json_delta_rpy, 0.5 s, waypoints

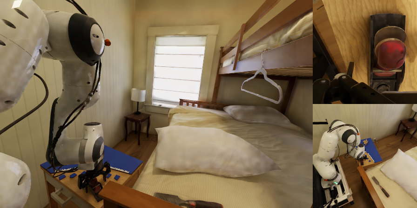R 393 174 -43, 0 0 -100, 95 -32 0, 88. Camera 15 -280 538, 90 37 -24, 39 -92 7

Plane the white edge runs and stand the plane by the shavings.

{"arm": {"position": {"x": 0.1, "y": -0.4, "z": 0.4}, "grip": 0.51}}
